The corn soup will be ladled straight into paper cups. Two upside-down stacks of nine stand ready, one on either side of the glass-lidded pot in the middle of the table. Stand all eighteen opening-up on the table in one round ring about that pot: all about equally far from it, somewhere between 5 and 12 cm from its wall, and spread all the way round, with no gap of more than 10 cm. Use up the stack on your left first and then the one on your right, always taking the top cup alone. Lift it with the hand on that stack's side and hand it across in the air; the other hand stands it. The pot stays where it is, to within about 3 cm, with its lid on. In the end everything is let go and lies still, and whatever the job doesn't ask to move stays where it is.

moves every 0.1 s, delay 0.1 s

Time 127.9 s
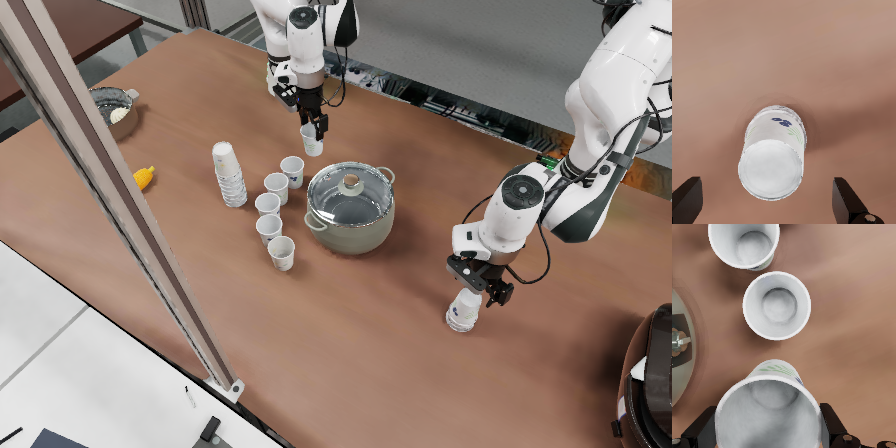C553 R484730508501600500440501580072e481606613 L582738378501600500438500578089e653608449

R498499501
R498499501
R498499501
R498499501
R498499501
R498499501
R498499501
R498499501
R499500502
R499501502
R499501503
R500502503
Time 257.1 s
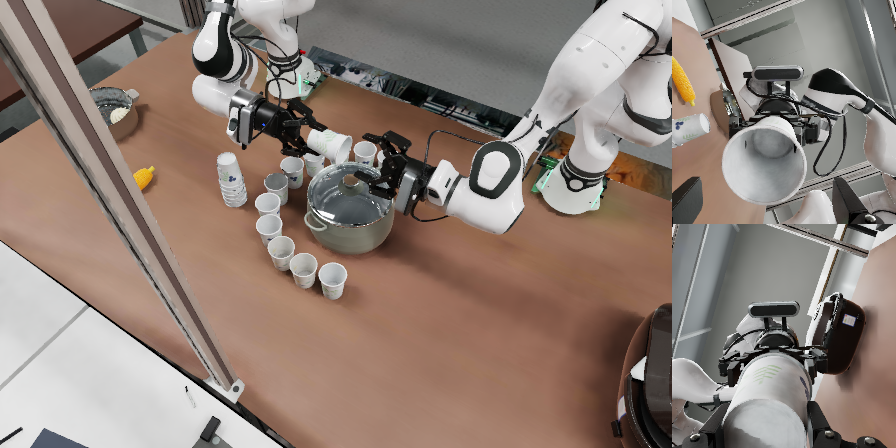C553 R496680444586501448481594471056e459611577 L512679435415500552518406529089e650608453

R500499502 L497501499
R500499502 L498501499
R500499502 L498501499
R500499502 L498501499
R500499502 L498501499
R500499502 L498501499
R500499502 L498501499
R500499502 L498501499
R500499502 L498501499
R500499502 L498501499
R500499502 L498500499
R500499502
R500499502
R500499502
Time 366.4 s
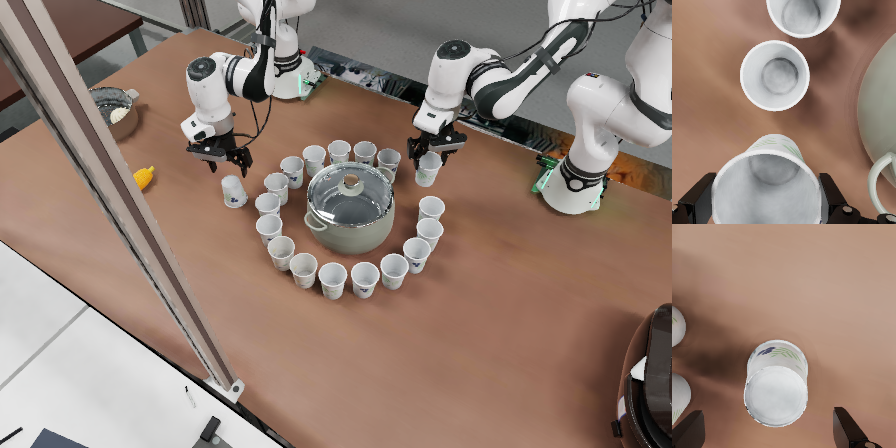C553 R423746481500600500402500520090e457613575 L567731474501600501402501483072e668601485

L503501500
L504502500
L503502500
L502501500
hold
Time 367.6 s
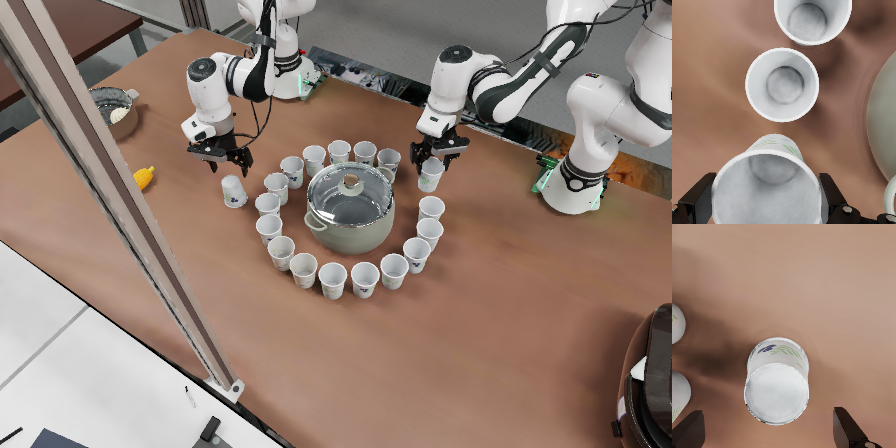C553 R424747482500600501402500520090e457613574 L569738473501600496401501483072e665602483

R495525493 L491546507505500499490
R495526492 L491539508505500499490
R496526491 L490531508505500500490
R496525491 L490524508505499500490
R496523491 L490520506504499501490
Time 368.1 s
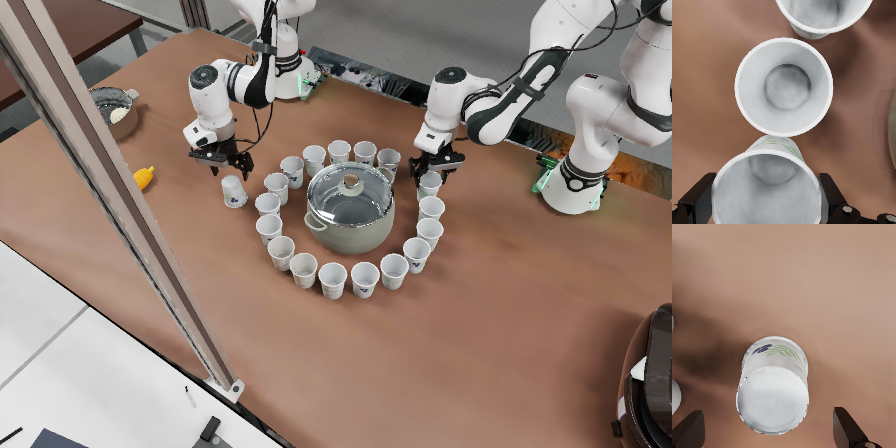C553 R423752482500600502402500521090e458615571 L570750473502600497401502483072e656603474

R495522491 L490519505504499501490
R495519491 L490518504504499501490
R495517491 L491519504504499500490
R496514491 L492517504504500500490
R496512491 L492514505504500500490
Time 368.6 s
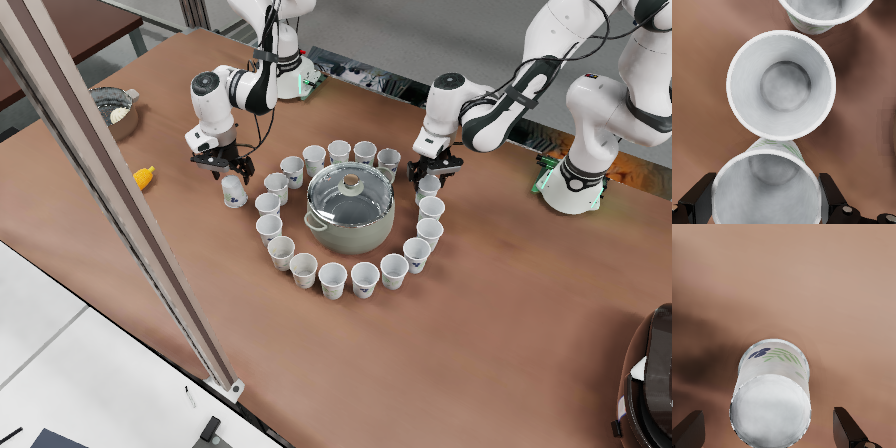C553 R423756483500600503402499521090e458616569 L570754473502600496401502483072e653604471

R496510491 L491511506505500500490
R496510491 L491509506504499500490
R496509491 L490508505504499501490
R495509492 L490507505504499501490
R496507494 L492507505504499500490
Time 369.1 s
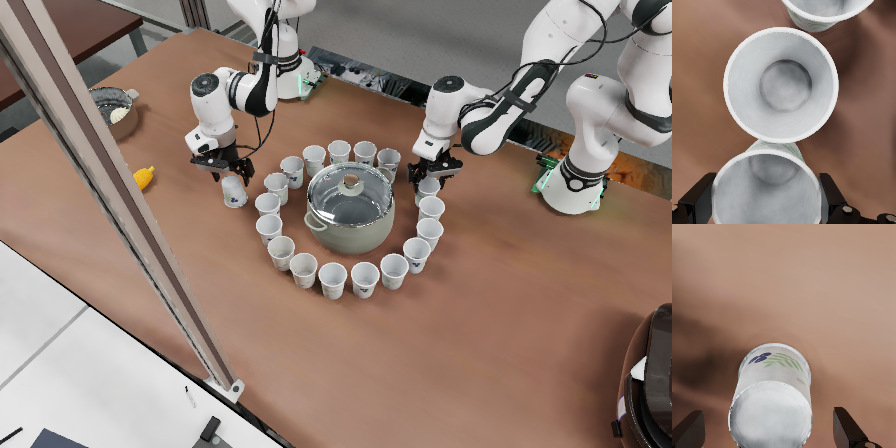C553 R423758482500600501402500520090e459617568 L569755473501600498401501483072e651605469

R498503494 L494507505503500499490
R499500495 L496505504
R500498497 L498503503
R501497499
R501498501
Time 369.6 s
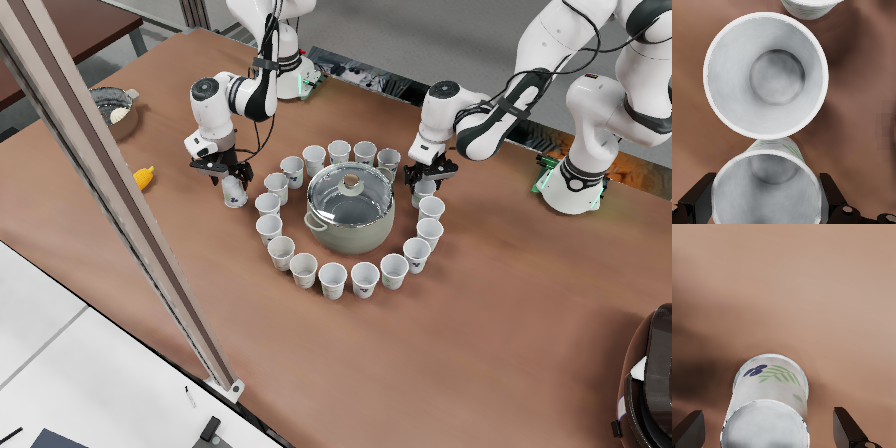C553 R422759480500600500402499520090e459619566 L567757474502600501402502483072e648606466

R501498502
R501499503
R501499503
R501499503
R501499503
R501499502
R501499502
R501498502 L502499499
R501498501 L502499499
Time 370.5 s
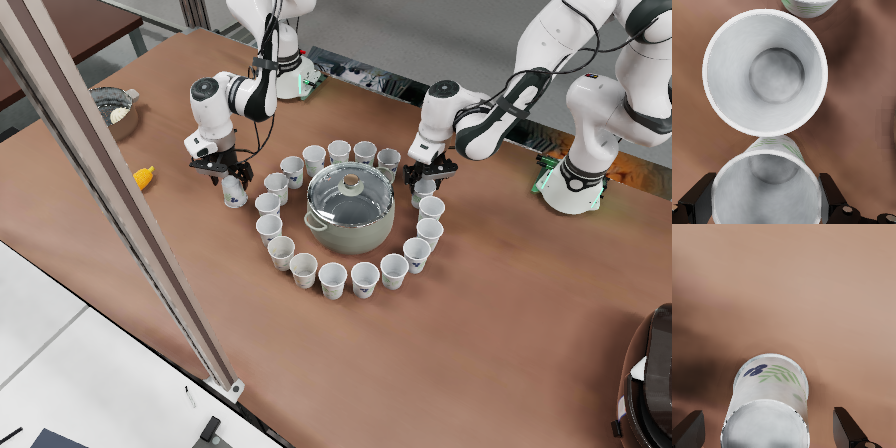C553 R422759480500600501402500520090e459619566 L567757475502600501401502483072e648606466

R501498501 L502499499
R501498501 L502499499
R501498501 L502499498
R501498501 L502499498
R501498501499500500460 L502499498500500501518
R501498501499500500460 L502499498500500501518
R500499501500500500460 L502499498500500500518
R500500502500500500460 L501498498500500500511
R500501502500500500460 L500488498
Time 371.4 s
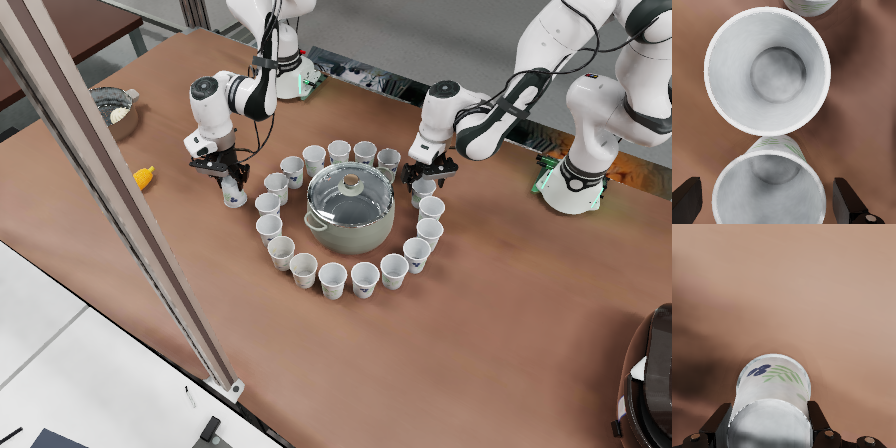C553 R422758480500600500402500520056e459618566 L567757475502600501401502483089e649606467

R500501502500500500460 L500479498
R500491502500500500460 L498456493
R500482502 L497437489
R500459502 L489422476497503502500
R500439502 L481415466497504505500
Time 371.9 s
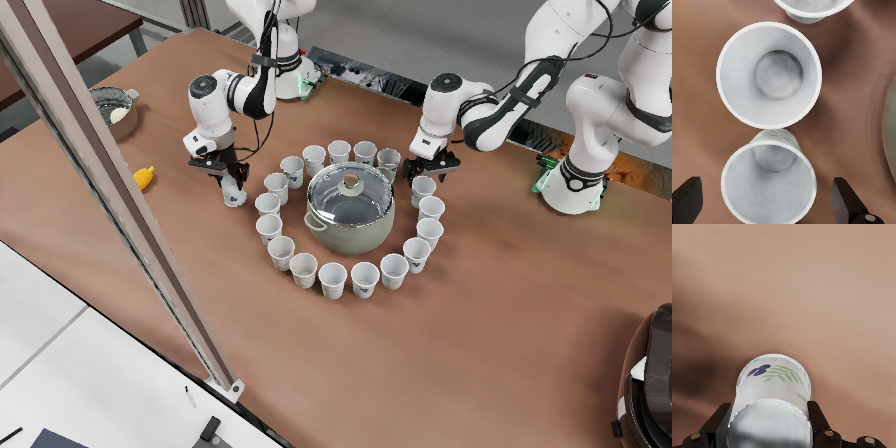C553 R422755480501600500402501520056e458616570 L566745472502600502402502482089e657603474

R504420500499499499490 L477423463498507513500
R509409497497500497490 L476435464499511520500
R519414492493501491490 L479450468500514525500
R525423487489502485490 L481460473500515528500
R531438484486502480490 L483466476500516529500
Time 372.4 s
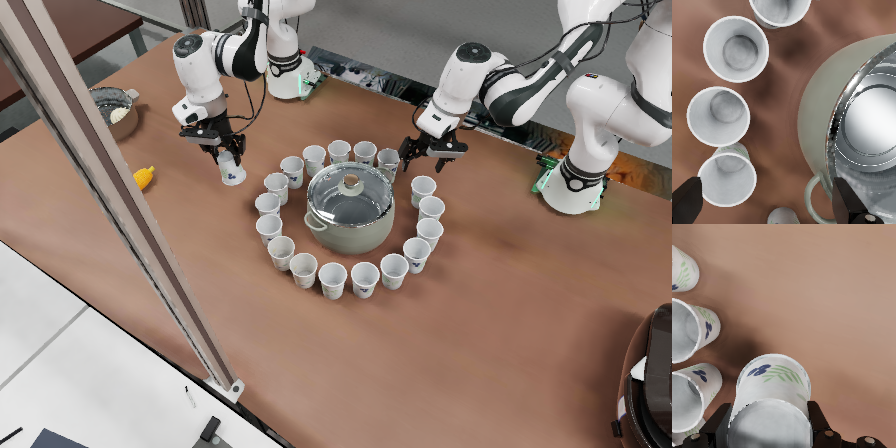C553 R427726479511599494402512519056e453608585 L555720458476597502403476493089e673601486

R535449481485502477490 L484468477499516529500
R537458481484501476490 L483469478499516529500
R538463481484501476490 L481469479499516529500
R540465481484501475490 L479471481499515528500
R527476488489501483490 L483479488499511520500
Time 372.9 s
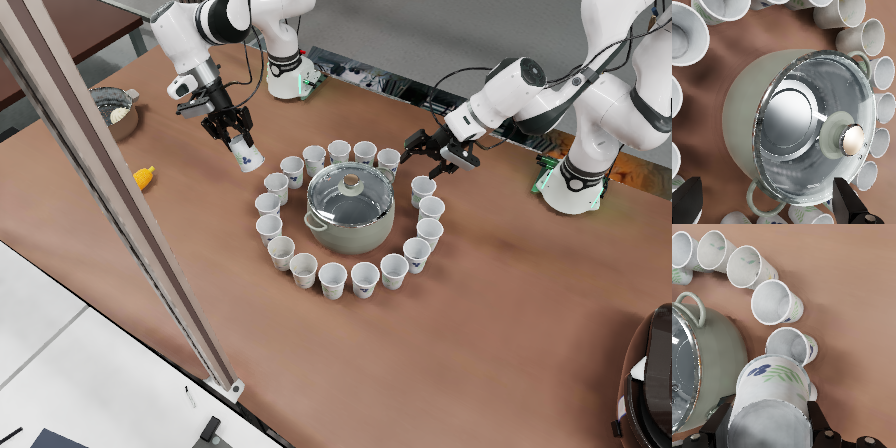C553 R444707470545584471414550513056e449605595 L549707447439579510422439511089e681601481

R527476488489501483490 L480479488499511520500
R517484492493501489490 L481482492499509515500
R525481488490501485490 L474476488499511520500
R532476484488501481490 L469472485500513524500
R541472481485501477490 L463468481500515529500
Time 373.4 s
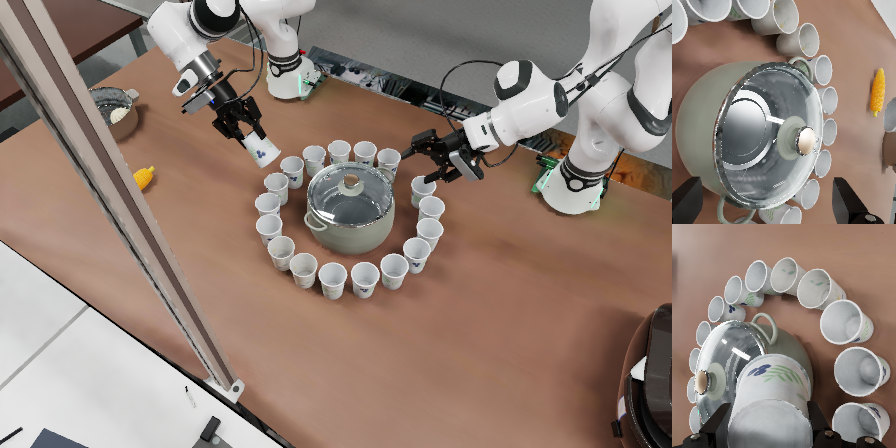C553 R454700466560570461426567506056e448604597 L545701443425564516438424519089e682600475

R544472479484501476490 L459467476499516531500
R546474478484501475490 L455470473499515531500
R547476477484501475490 L453473471498515531500
R547481475485501476490 L451477470498514531500
R547486472486501477490 L449480471498514530500
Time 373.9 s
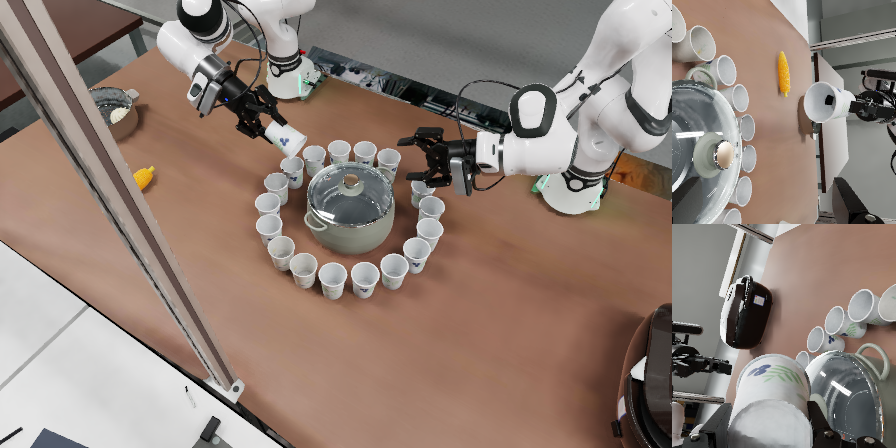C553 R472685459579531447456589487056e449605595 L535687438411529534479406526089e675601469

R547492470487500480490 L446483474497512528500
R548496469489500482490 L444486477497511526500
R546500470492500487490 L443491485497509521500
R543502470495499491490 L443495492498507517500
R535504473498499496490 L451499497498505511500
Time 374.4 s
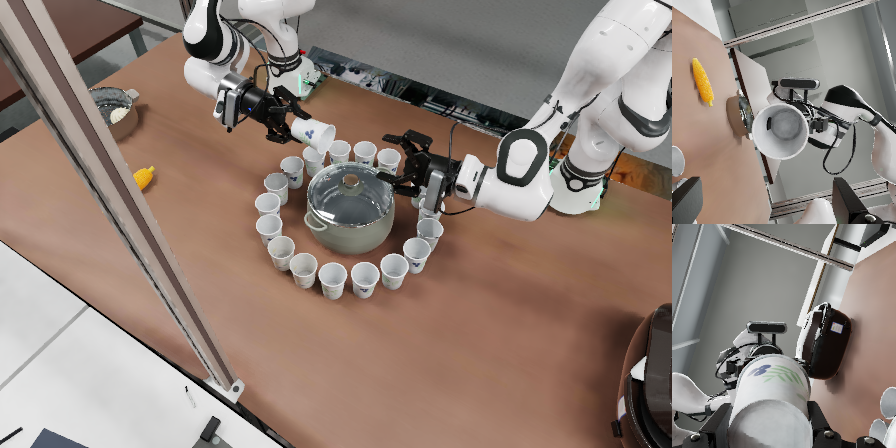C553 R489678452582501443479594472056e454607588 L520679433411502546512404527089e657604461

R528505474 L459502501498503507500
R518507479 L471503501498502504500
R510509483 L481502499498501503500
R506511486502500502490 L487502497498500503500
R504512487503500502490 L489503496
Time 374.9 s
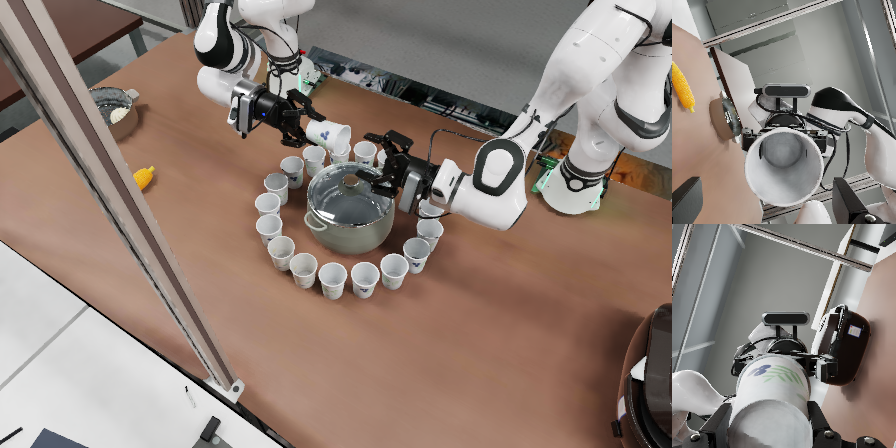C553 R495676448582497443482593469056e456608584 L513678435413498548517405527089e649607458

R504513487503500502490 L490504496
R505513487503500502490 L490504496
R504513488503500502490 L491505497
R504510490503500502490 L492505498
R503506494 L495504499
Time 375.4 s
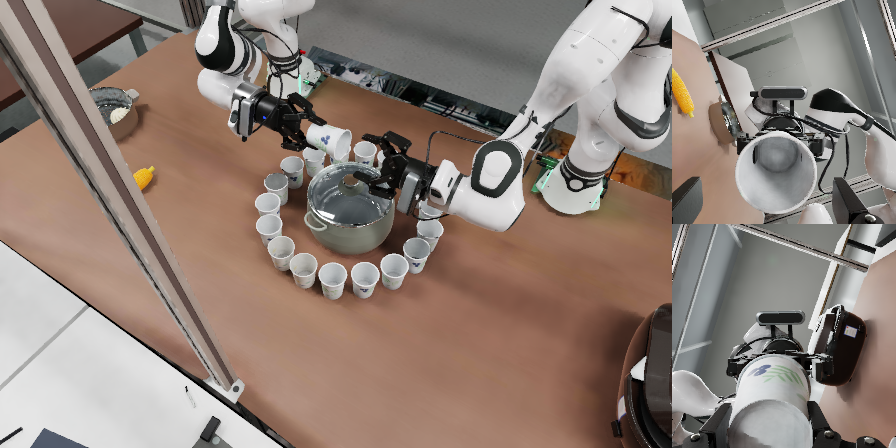C553 R495679446582500443480593471056e457609582 L511679434412497548518406528089e647608458

R501501497 L497501500
R499498500
R498497502 L502497500
R498497503 L503497500
R498497503 L503498500
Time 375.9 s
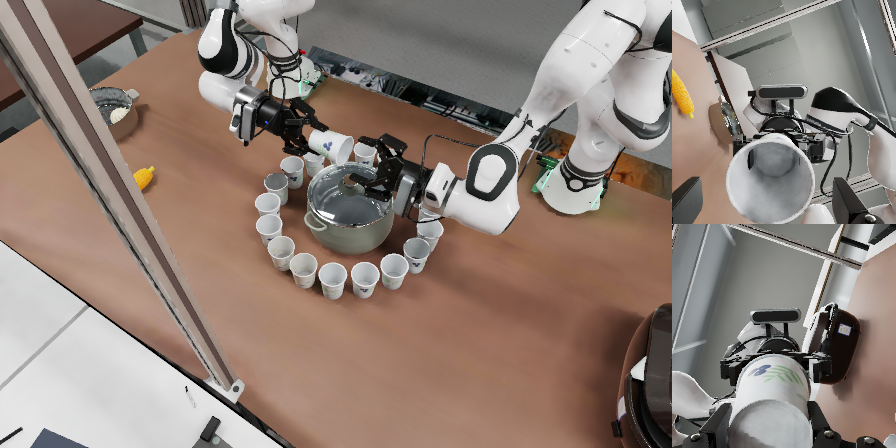C553 R496680444582501443480594472056e458610581 L510680433413497548519406529089e645609457

R498497503 L503498501
R499497504 L503498500
R499497504 L503498500
R499497504 L503498501
R499498504 L503498501
R499498504 L503498501
R499500504 L503498501
R499501504 L503499501
R499502503 L503500501
R500501503 L503501500
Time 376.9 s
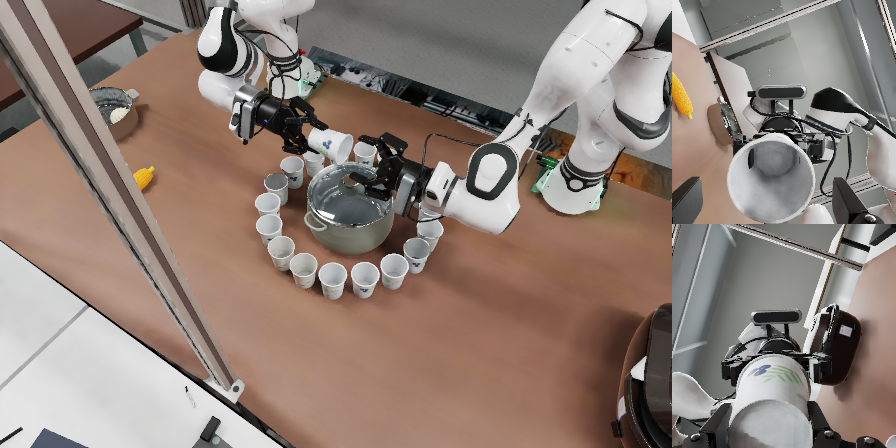C553 R496679445582501443480594472056e458609581 L510679434413497548519406529089e646608457

L502501500
hold
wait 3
L494501504
L490502509
L485502512
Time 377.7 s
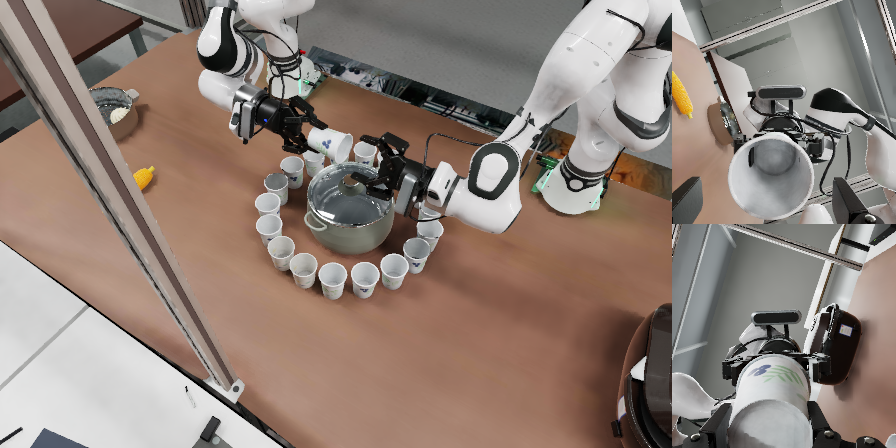C553 R496679445582500443480594472056e458609582 L510679434413497548519406528089e646608458

L481502513
L479501511
L477501510
L477501508
L478502506
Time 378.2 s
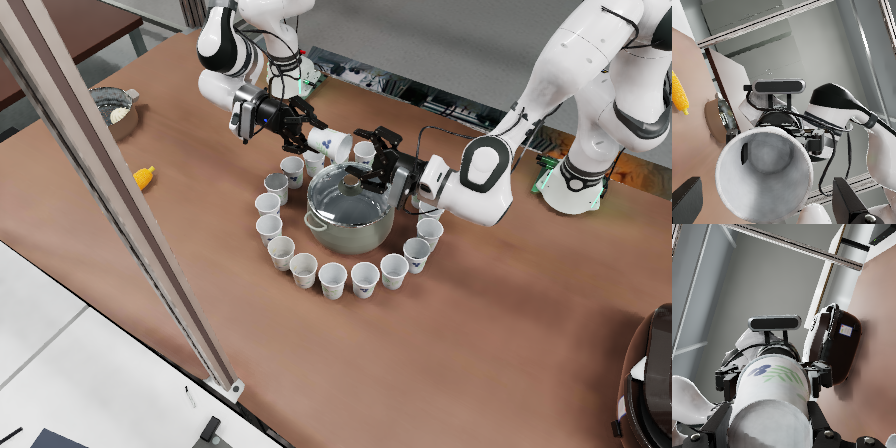C553 R496679445582500443480594472056e458609582 L507679440413497548519406527089e646608458

L481503503
L484505500
L486505498
L486506497
L486506497
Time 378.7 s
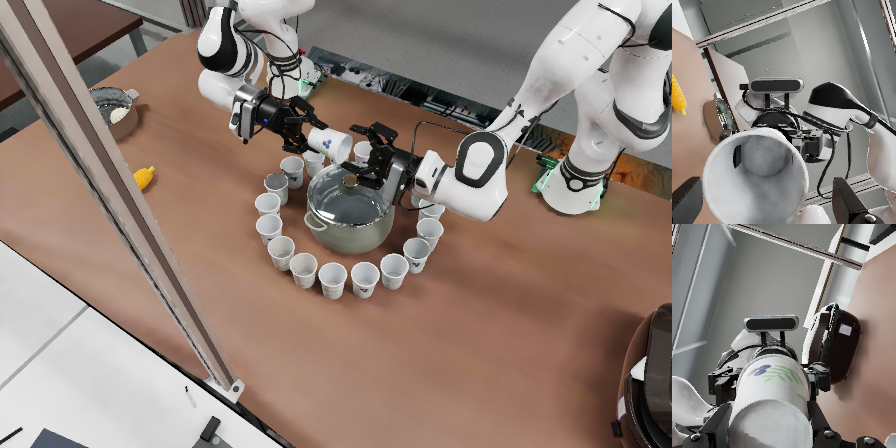C553 R496679445582501443480594472056e458609582 L505678441413497548519406528089e645608459

L486506497
L488506497
L491505498
L494504498
L498501498
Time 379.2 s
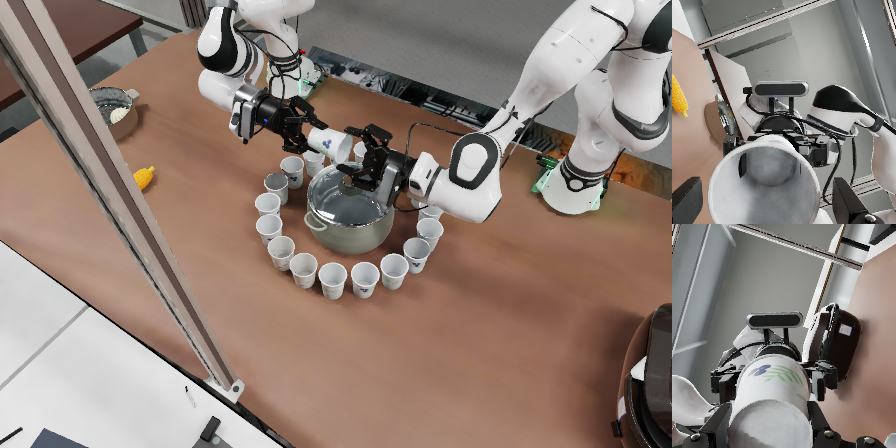C553 R496679445582501443480594472056e458609582 L502680441412497548518406528089e643610458

hold
L503498499
L504498500
L503498501
L503498502
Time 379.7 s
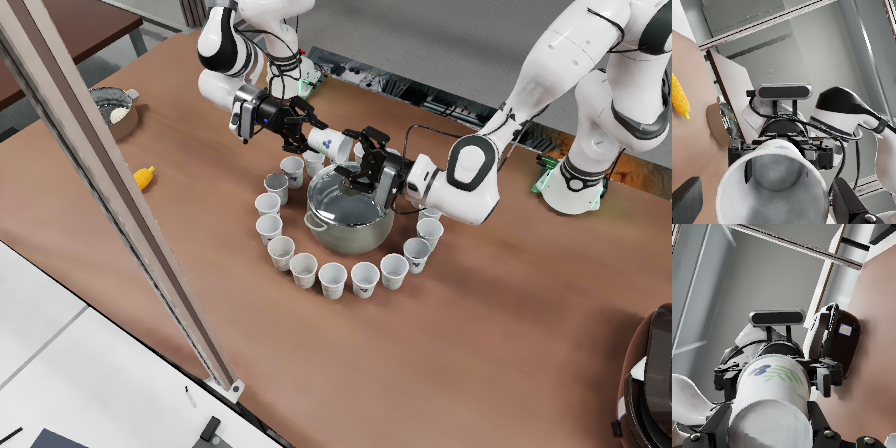C553 R496679445582501443480594472055e458609582 L501680440412497548519406529089e642610458

L503498502
L503498502501500500460
L503498501501500500460
L503498501501500500460
R501499500 L503499501501500499460
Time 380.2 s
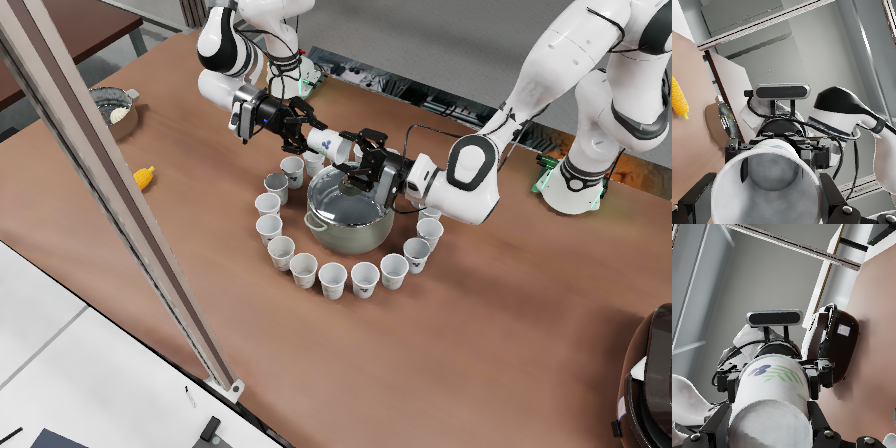C553 R495679445582501443479594472055e458609582 L501680440412497548519406529072e642610458

R501498500 L503500501501500499460
R501499500 L503500501501500499460
R501499500 L503500501
R501499500 L503500501
R501499499 L503500501
L502500501
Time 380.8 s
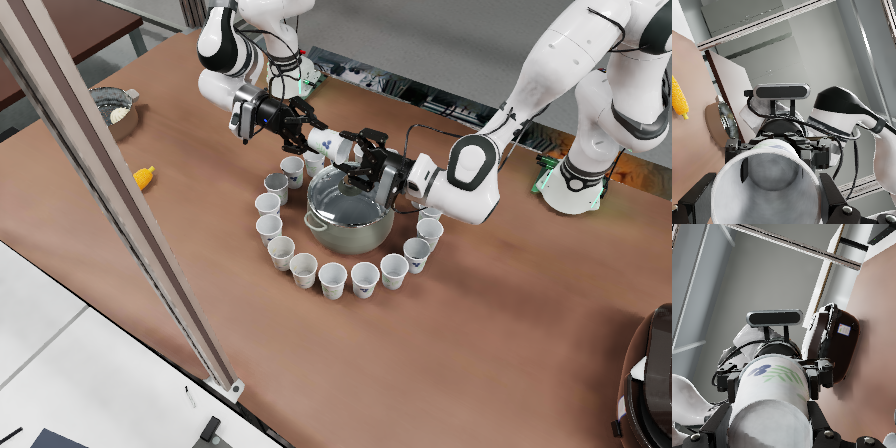C553 R496679445582501443480594472055e458609582 L501680440412497548519406528072e642610458

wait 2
R499499499
R498499499
R498499499
R498499499
R498499499
R498499499
R498499499
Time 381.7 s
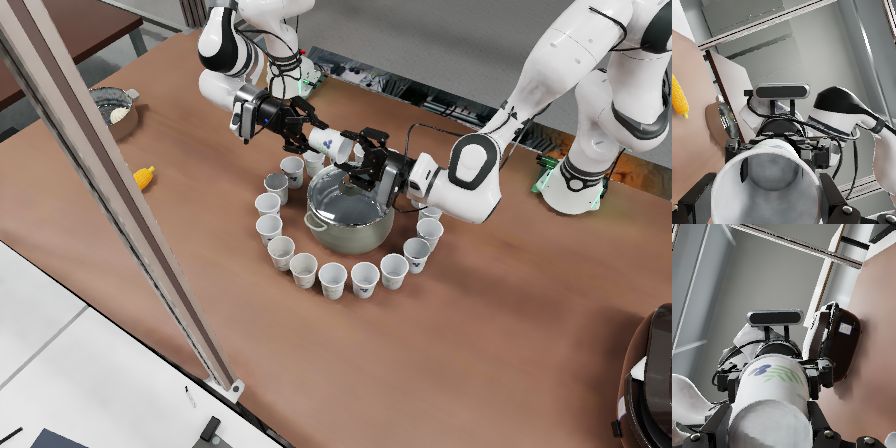C553 R496679445582501443480594472055e458609582 L502680440412497548518406528072e642610459

R498499498
R498500498
R498500498
R499500498
R499500498
R499500498
R499500498
R499500498
R499500498499500500534
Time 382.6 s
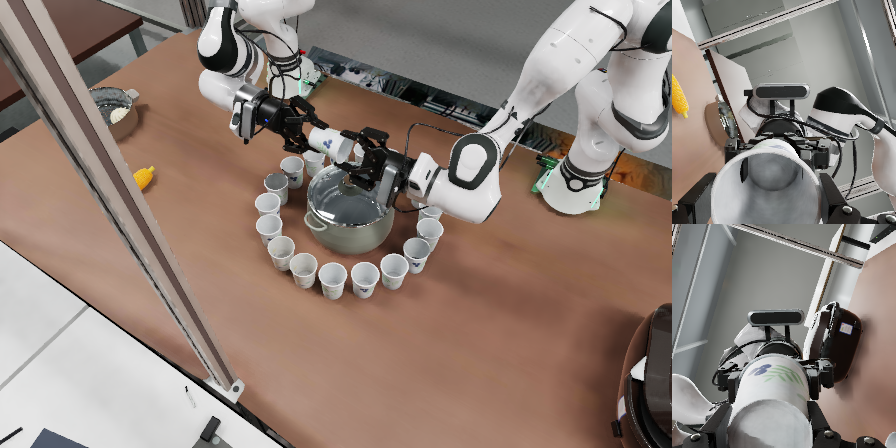C553 R496679445583501444480594472055e458609582 L502679440412497548518406528072e643610458

R499500498499500500534
R496500500499500500534 L507501495
R494503502500500500525 L515500490
R492507508502500500512 L532505498493503500490
R489509513 L548508509489506499490
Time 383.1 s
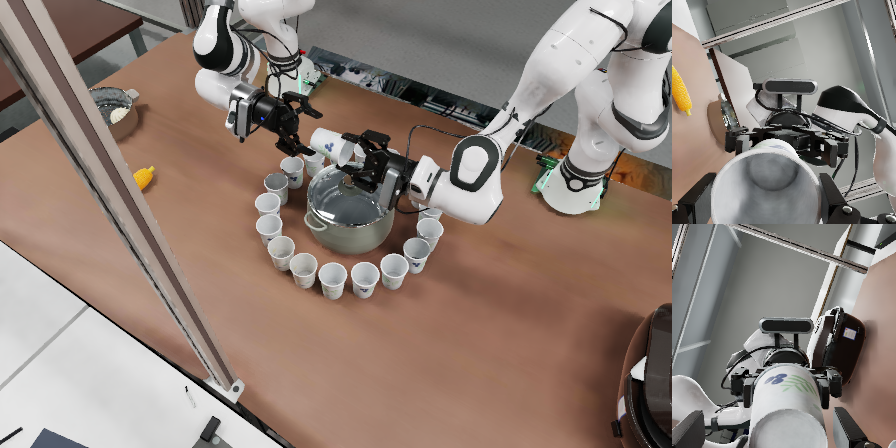C553 R493677445582499443480593469089e457609582 L504682439412499548516405526072e644609459

R484510521 L553509522482510496490
R479511528503499500500 L553508532476512495490
R473510535503499500500 L546507536472514494490
R470507540503499500500 L540508536470515494490
R470504544 L535510538469516493490
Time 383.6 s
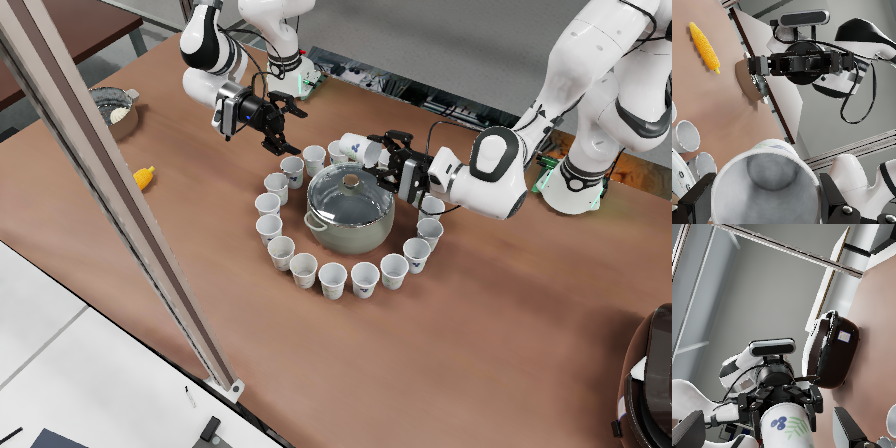C553 R482679448582500443479593470089e454609583 L522689448422521559511412546072e654605462

R471502545 L532512538469516493490
R474501544 L530514538470516492490
R478502542 L530514537470516492490
R482503538 L529515536471516492490
R485503536 L529515535471516492490
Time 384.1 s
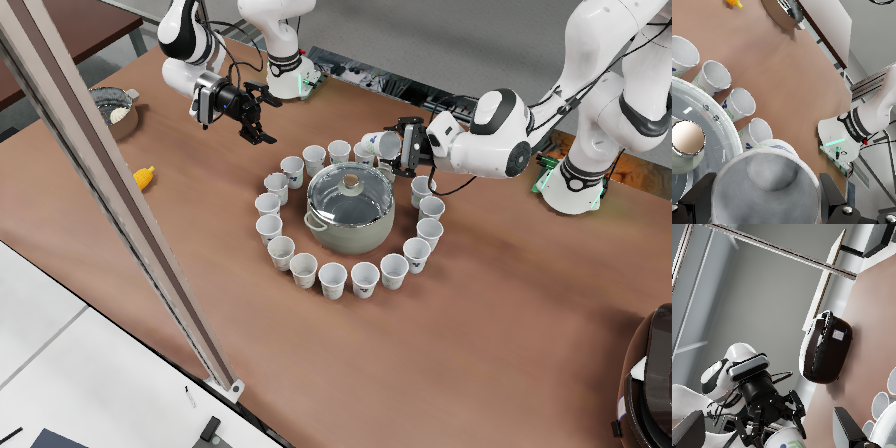C553 R468678458582500442479593470089e450607588 L533698462441553560512432572072e664602468

R489504533 L528516535471516491490
R491503531 L528517534471516491490
R495503528 L526518534471517492490
R497503526 L526519533472517492490
R501503523 L525520532472517492490
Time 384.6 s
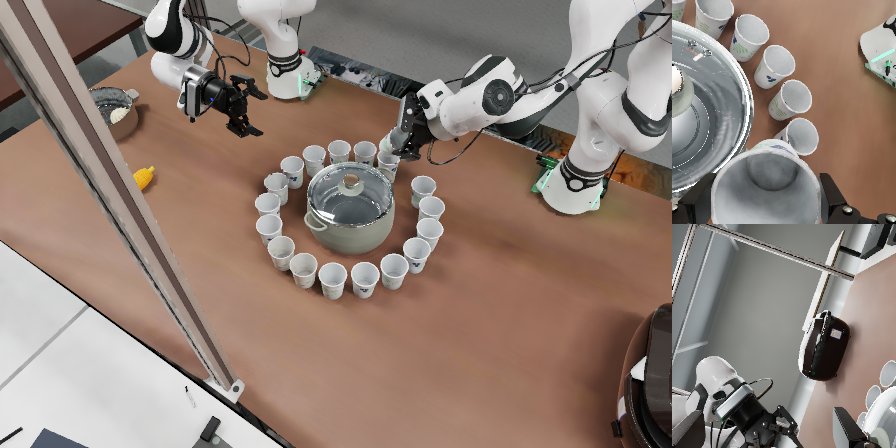C553 R460678464582500442479593470089e447606590 L543707475463580546521459589072e670600473

R503503521 L524521530472517491490
R507504519 L522523529472517491490
R509504517 L521524528473517492490
R510504517 L518527526475516493490
R511503516 L516530524477515493490
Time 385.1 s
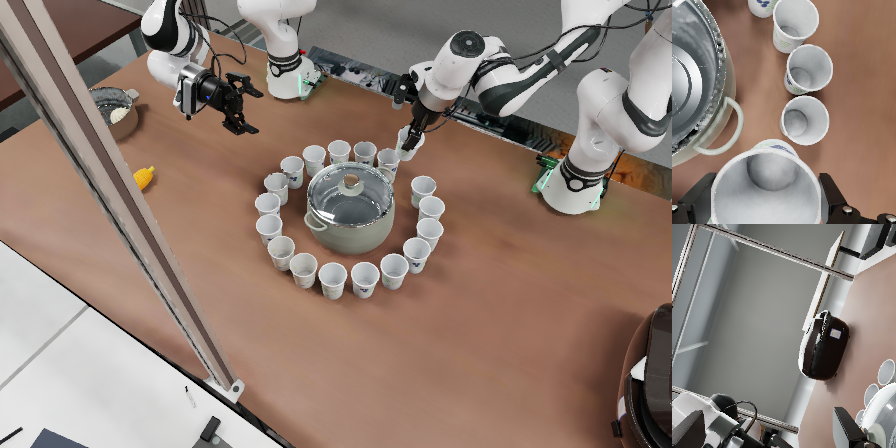C553 R458678465582500442479593470089e446606591 L553717487483596520535487593072e671600478

R510503516 L511534519482512495490
R510503516 L506537516487510496490
R509502514 L500534509493507498490
R507500509 L496530504496505498490
R505500504 L493519501498504499490
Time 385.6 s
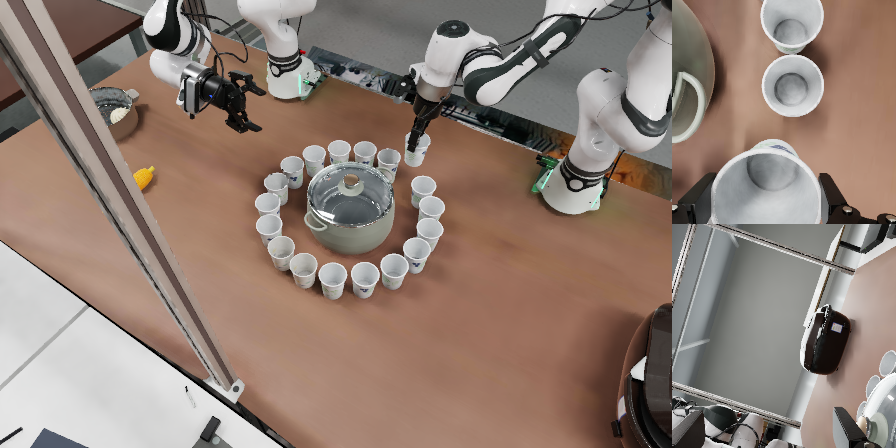C553 R460679469583500444481594471089e446605593 L559729493490599505543500590072e668601480

R502501499 L492510499499503500490
R501502497 L492503500499503501490
R500503496 L492500500499503501490
R499503497 L492499500499503501490
R499502497 L492499500499503501490
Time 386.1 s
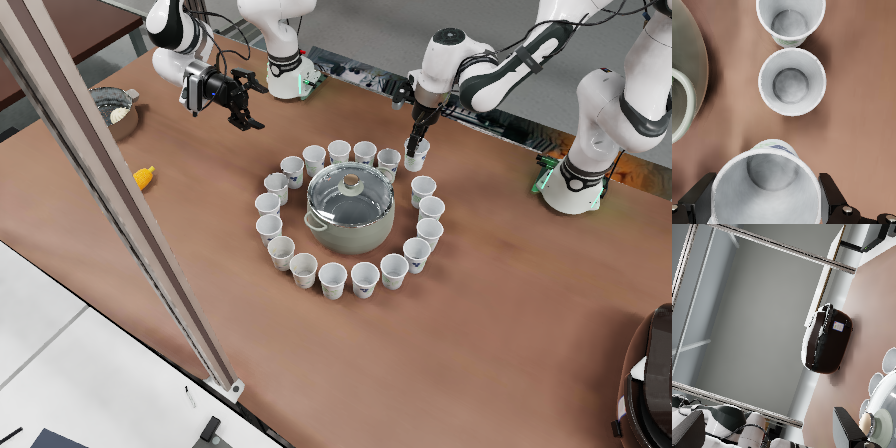C553 R461679470582500443480594471089e445605596 L559732492491599504544500590072e664601479

R499501497 L493499501
R499501498 L493499501
R499501498 L495500501
R499501498 L496501501
R499501498 L498501500
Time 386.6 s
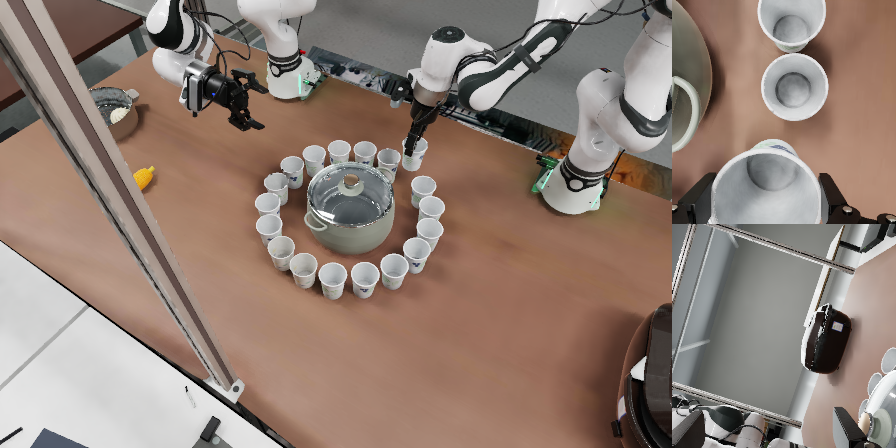C553 R461679470582500443480594472089e445605595 L557731493490599503545502589072e664601479

R499501498
R499501498
R499501498
R499501498
R499501498
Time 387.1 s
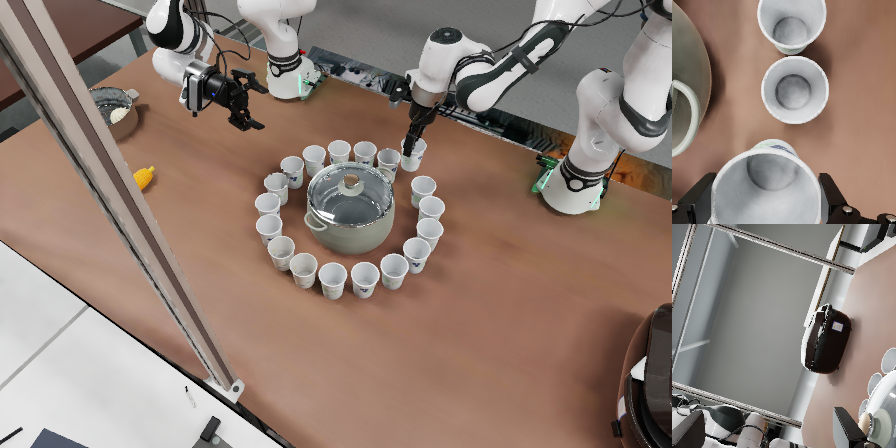C553 R461679470582500443480594471089e445605595 L556732493490599504546501589072e663602478

R499501498
R499502498
R499502498
R500502499
hold
hold
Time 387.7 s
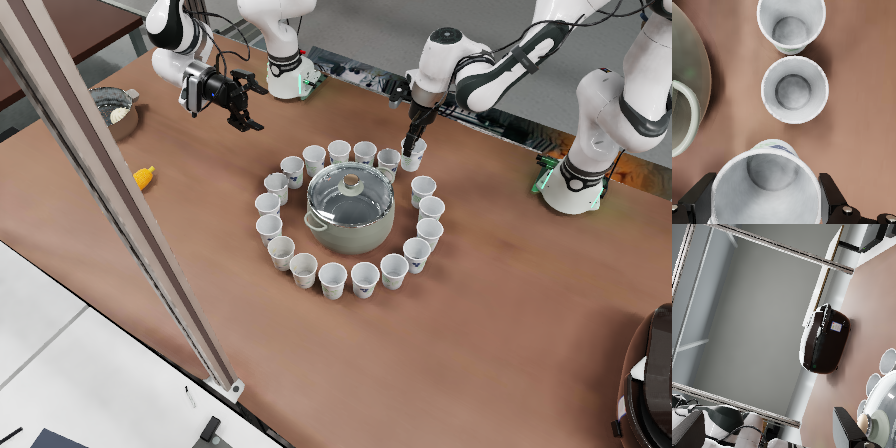C553 R461679469582501443479594472089e445605595 L556732493490599504546501589072e662602478

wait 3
L502507501
L502515501
L502530502
L502544503
L501551504
L500552506
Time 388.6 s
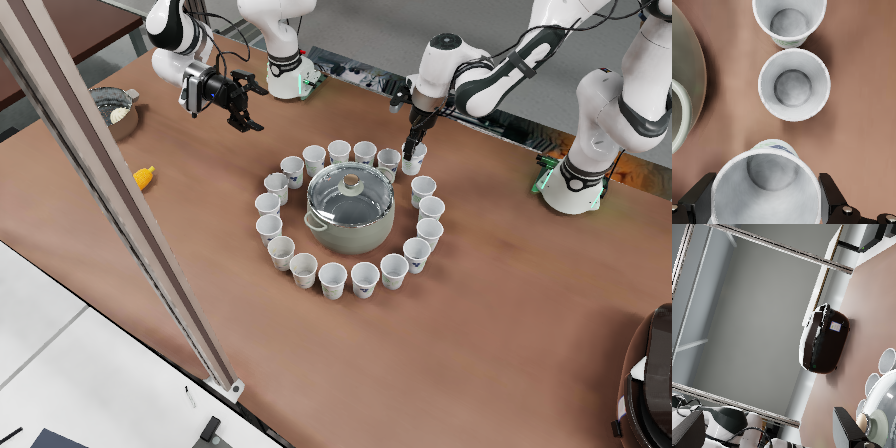C553 R461679469582501443479594472089e445605595 L558739492491600503547502588072e658603477

L499545506
L498537506
L498528504
L498521503
L498518502
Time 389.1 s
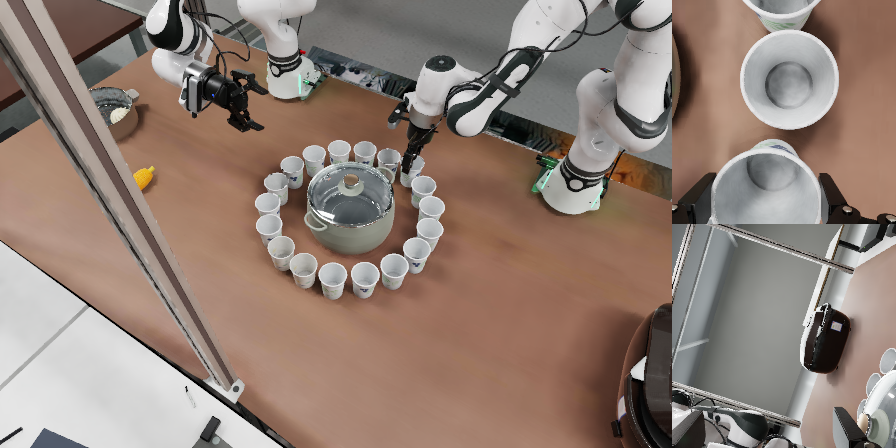C553 R461679469582501443480594471089e445605595 L558751493492600504548501588072e648605474

L498517502
L498517502
L498518502
L498515502
L498512503
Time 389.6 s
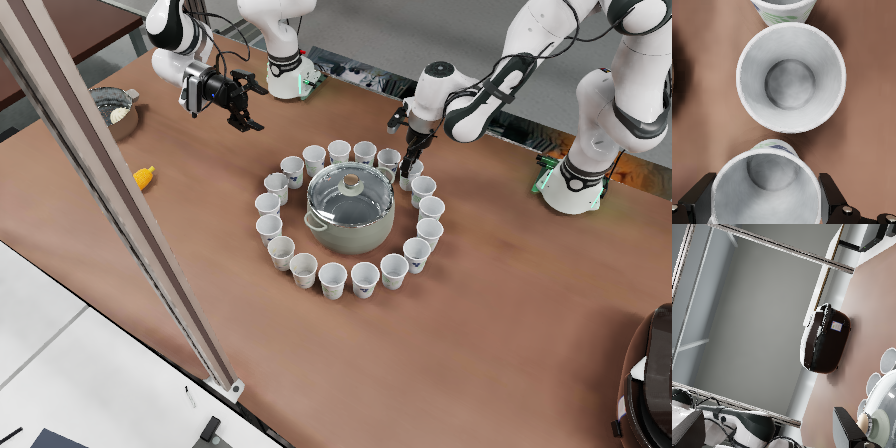C553 R461679469582501443480594472089e445605595 L558755493491600503548501588072e645607473

L498508503
L498506504
L498505504
L498505504
L499505503
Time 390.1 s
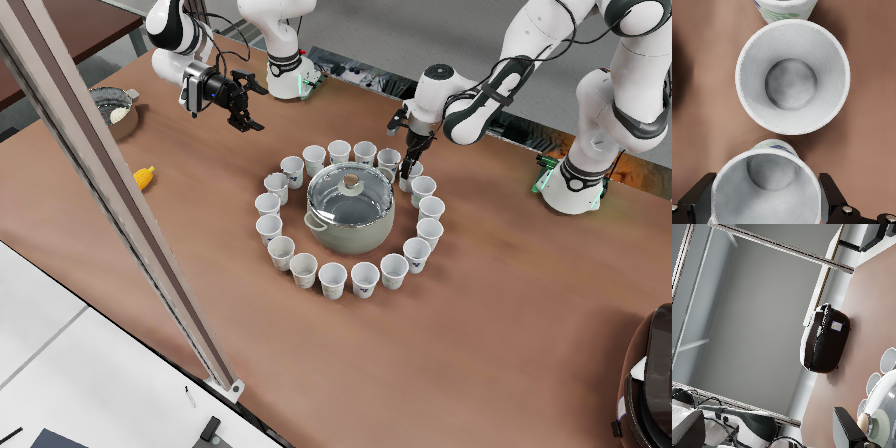C553 R461679469582501443480594472089e445605595 L557756493491600504547501588072e644607473

L500505503
L501504502
L501502501
hold
hold
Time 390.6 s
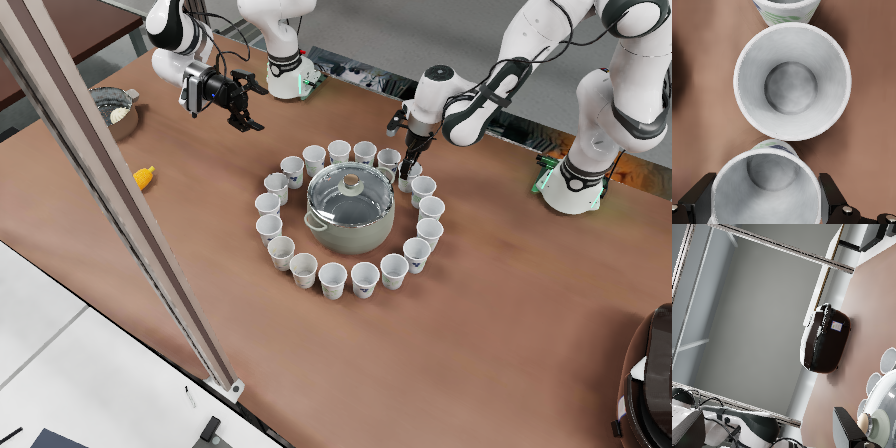C553 R461679469582501443480594472089e445605595 L557757494490599504546501589072e643608473

L501501501500500500518
L501501501500500500518
L501501501500500500518
L501501500500500500511
L501490500
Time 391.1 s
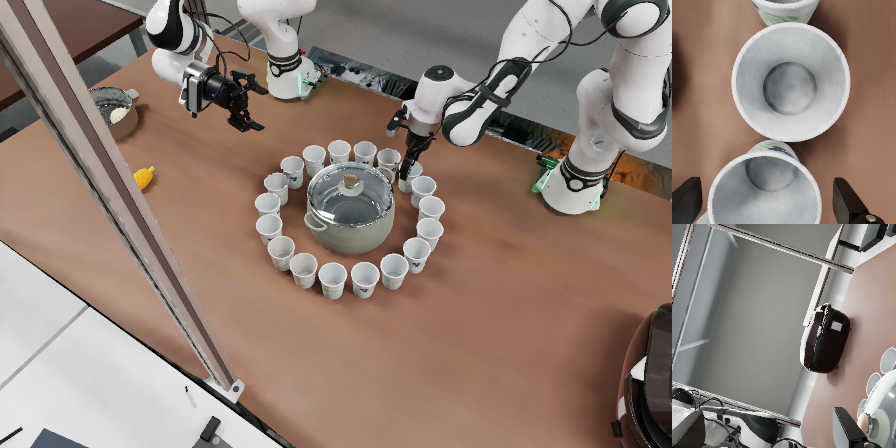C553 R461679469582501443480594472089e445605595 L557757494490599504546501589089e643607473

L500478499
L501452499
L502427499
L508404498
L515391497
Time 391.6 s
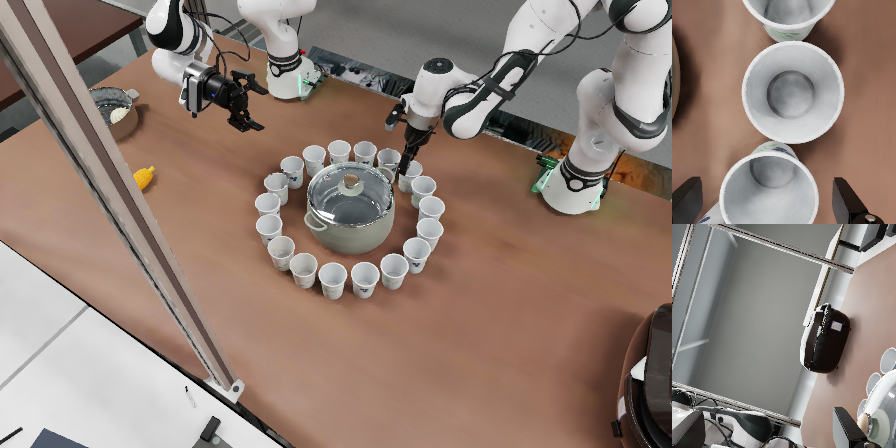C553 R461679469582501443480594472089e445605595 L555746494491599504544501590089e652605476

L522392496
L526399497
L526416499
L524431501502502500500
L519450503503503500500
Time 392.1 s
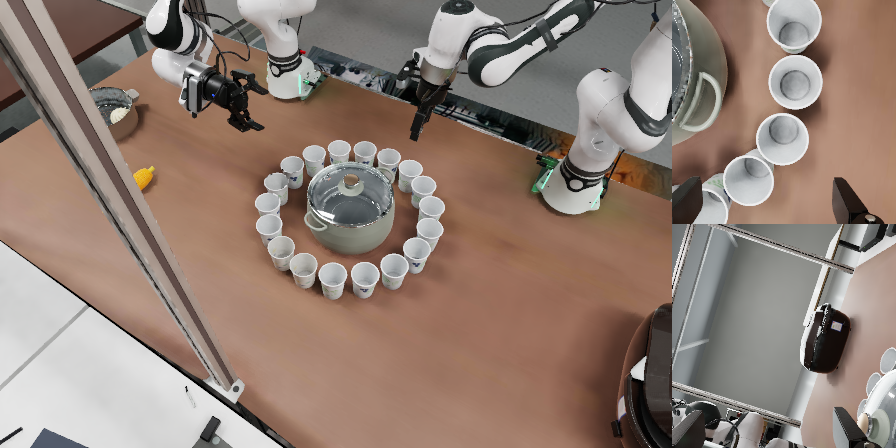C553 R461679469582501443480594472089e445605595 L561711491489599500544505590089e677601482

L515463505504503499500
L512477507504503499500
L509486509504503498500
L508491510504503499500
L507492510505503499500
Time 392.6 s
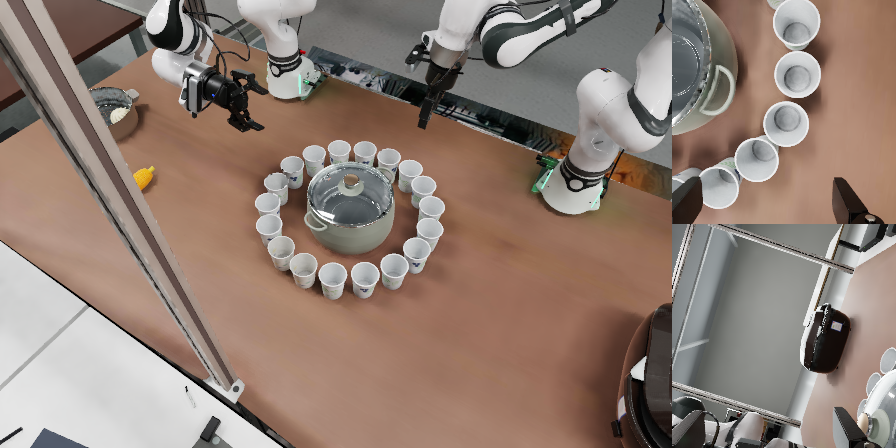C553 R461679469582501443480594472089e445605595 L563704490489599500544505590089e685601484

L507492510505503499500
L507492509504503499500
L506492507503502499500
L504493505
L503495502
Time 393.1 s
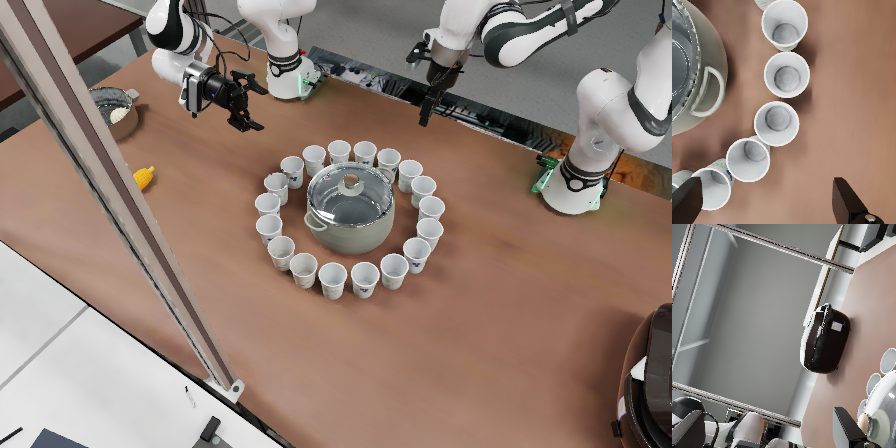C553 R461679469582501443480594472089e445605595 L564702492490599504546501589089e686601484

L501498501
hold
L500502499
L500502499
L500502499
L500502499
L500502499
L500502499
L500502499
L500502499
L500502499
L499502499
L499502499
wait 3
